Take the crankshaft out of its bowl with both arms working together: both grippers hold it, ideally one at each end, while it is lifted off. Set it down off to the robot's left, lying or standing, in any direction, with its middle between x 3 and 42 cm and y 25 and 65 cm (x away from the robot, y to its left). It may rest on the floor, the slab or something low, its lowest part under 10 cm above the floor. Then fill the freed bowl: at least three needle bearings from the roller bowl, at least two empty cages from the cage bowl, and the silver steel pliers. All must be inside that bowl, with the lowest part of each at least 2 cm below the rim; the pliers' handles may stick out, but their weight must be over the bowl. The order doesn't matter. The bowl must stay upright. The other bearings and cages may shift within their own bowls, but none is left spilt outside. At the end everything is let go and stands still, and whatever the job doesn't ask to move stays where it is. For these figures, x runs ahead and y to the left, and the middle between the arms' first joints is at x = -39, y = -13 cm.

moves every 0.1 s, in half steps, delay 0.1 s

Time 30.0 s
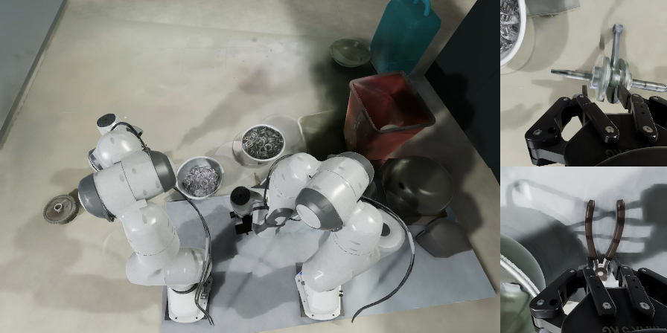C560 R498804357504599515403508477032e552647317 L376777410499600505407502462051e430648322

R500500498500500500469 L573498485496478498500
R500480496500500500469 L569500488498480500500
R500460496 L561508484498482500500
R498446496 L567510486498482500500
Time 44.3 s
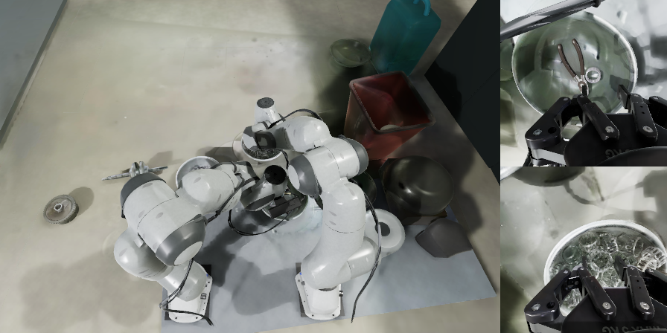C560 R519787438502600504405500532046e554660340 L527779366506598517407512465050e454642299

R500510502 L459502492500524500500
L455504492500524502500
R498498502500500502460 L443504493502528502500
R500498500498500500460 L435504496502532502500
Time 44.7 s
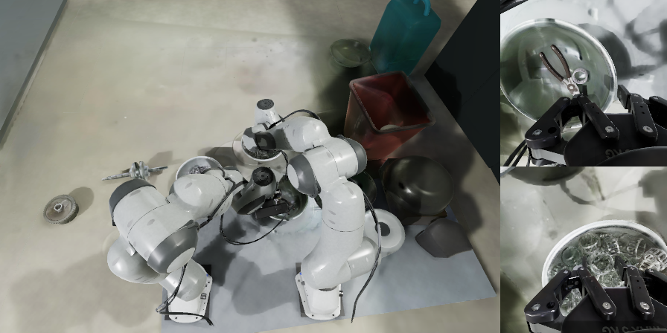C560 R519789438502600504405500532045e554661341 L518780365508598516402510483050e450640295

R500500500498500500460 L450504499500522500500
R498500500498500500465 L452502502500520500500
R498500500500500502465 L448502507500528502500
R500500500500500502465 L440504507500524502500
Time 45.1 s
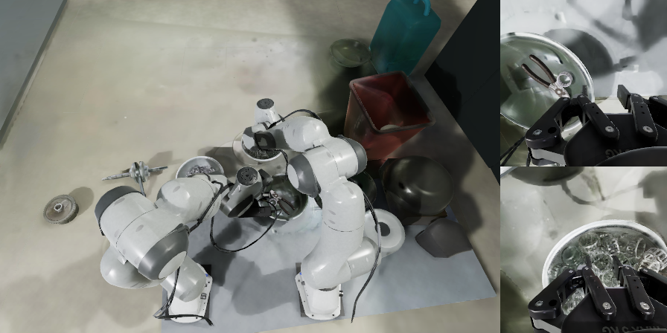C560 R519789438502600504405500532035e554661341 L507781365509598515400509503050e445640291

R500476500 L443502513502522500500
R500452498 L444502519502526502500
R499444494 L440502522500524502500
R499446494 L442500525500522502500
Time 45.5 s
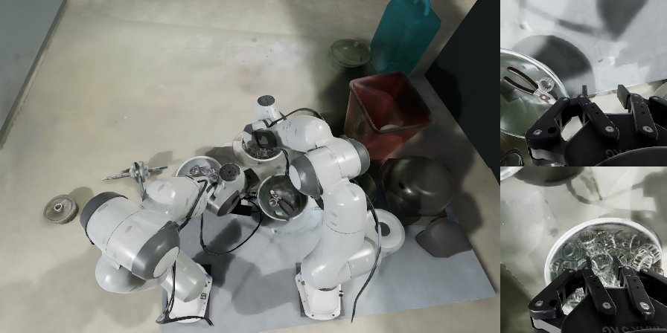C560 R519783438501600504405499532035e555659339 L494781368511598514403507521050e440640290

R500448498 L445500531500524502500
R500442498 L441502534500524500500
R502464496 L445502539500524502500
R500494498 L448504543500526502500
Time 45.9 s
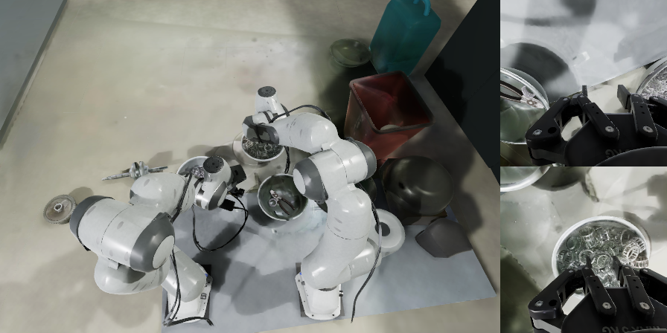C560 R519772438501600504405500532035e557655335 L481781374512599513408506538050e436640291

R500508500 L452504545500524502500
L452506547500524502500
L456506550500526502500
L459508552500524502500
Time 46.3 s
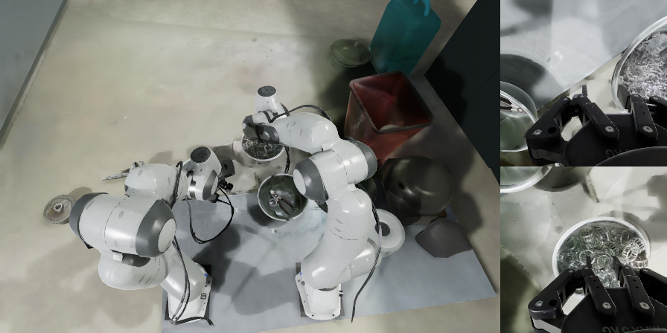C560 R519772438501600504405500532035e557655334 L471782384513599511417504555050e436640296

L463512554500526502500
L465514555500528502500
L468514549498522502500
L476518546500522504500
